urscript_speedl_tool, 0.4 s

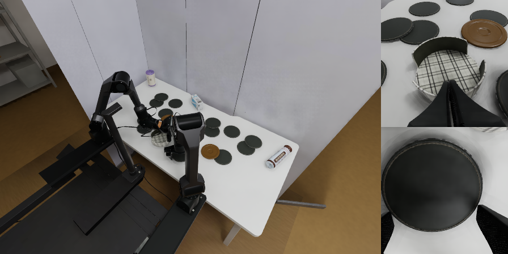R -49 866 564, 1 100 -1, 100 -1 1, 96. L -50 842 709, 87 49 -2, -2 -1 -100, 0. Camera 890, 0 74 67, 100 0 0

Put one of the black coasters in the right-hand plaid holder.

speedl(in_tool([0.028, 0.041, -0.108, 0.00, -0.01, -0.38]), a=5) # right
rq_move(50) # right
speedl(in_tool([0.000, 0.000, 0.000, 0.00, 0.00, 0.00]), a=5) # left
rq_move(255) # left
